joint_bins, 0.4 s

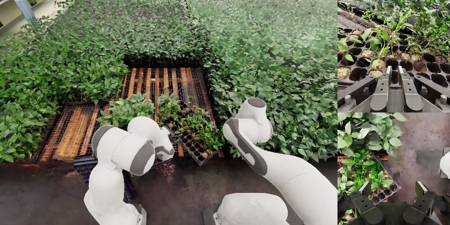R joints -1 -40 1 -153 0 114 45, 334 -305 299, 0 -1 -100, -100 1 0, 85. L joints -39 17 10 -138 -141 140 108, 486 -26 103, 50 -71 -49, -78 -61 10, 14. Camera -93 62 1107, 62 -1 -79, -1 -100 1

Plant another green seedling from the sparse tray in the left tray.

128 128 128 128 128 128 128 255 121 135 123 138 113 134 132 43
